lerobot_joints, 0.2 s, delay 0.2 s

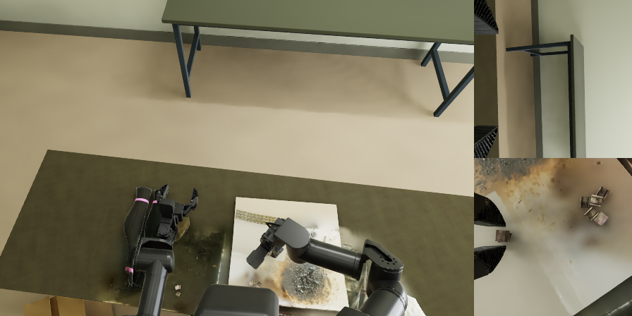R joints -51 -43 86 -107 34 19 74, 354 -134 57, 0 -1 -100, 67 74 0, 24. L joints -2 10 -4 -91 7 12 -4, 594 224 148, 96 -14 -26, -15 -99 -1, 105. Camera 27 4 1374, 50 0 -87, 0 -100 1
{"right_j1.pos": -50.8, "right_j2.pos": -43.1, "right_j3.pos": 85.5, "right_j4.pos": -106.8, "right_j5.pos": 33.5, "right_j6.pos": 18.8, "right_j7.pos": 74.2, "right_grip.pos": 23, "left_j1.pos": -2.0, "left_j2.pos": 9.9, "left_j3.pos": -3.6, "left_j4.pos": -90.6, "left_j5.pos": 7.2, "left_j6.pos": 11.8, "left_j7.pos": -4.3, "left_grip.pos": 100}

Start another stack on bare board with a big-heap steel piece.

{"right_j1.pos": -50.9, "right_j2.pos": -44.2, "right_j3.pos": 84.8, "right_j4.pos": -109.6, "right_j5.pos": 33.2, "right_j6.pos": 20.1, "right_j7.pos": 75.5, "right_grip.pos": 24, "left_j1.pos": -2.0, "left_j2.pos": 9.9, "left_j3.pos": -3.6, "left_j4.pos": -90.6, "left_j5.pos": 7.2, "left_j6.pos": 11.8, "left_j7.pos": -4.3, "left_grip.pos": 100}
